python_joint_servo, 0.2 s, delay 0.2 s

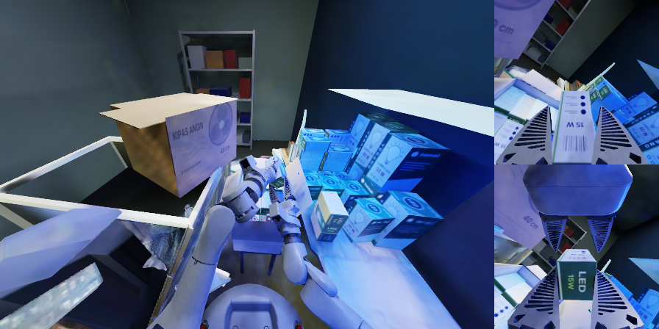R joints -71 -24 -30 -110 -32 -6 -39, 544 -121 267, 98 4 20, -10 -75 65, 72. L joints 56 -3 25 -128 -50 36 39, 592 -85 318, 88 -39 -29, -11 -74 66, 95. Base. Camera 51 25 716, 81 0 -58, 0 -100 0
right.servo_j([-1.241, -0.412, -0.525, -1.928, -0.556, -0.112, -0.675])
right.gripper.move(0.072)
left.servo_j([0.980, -0.061, 0.444, -2.234, -0.872, 0.625, 0.673])
left.gripper.move(0.095)
base.move(0.000, 0.000, 0.000)

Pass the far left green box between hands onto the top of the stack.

right.servo_j([-1.252, -0.416, -0.517, -1.944, -0.540, -0.110, -0.673])
right.gripper.move(0.069)
left.servo_j([1.024, 0.010, 0.333, -2.410, -0.974, 0.766, 0.713])
base.move(0.000, 0.000, -0.001)
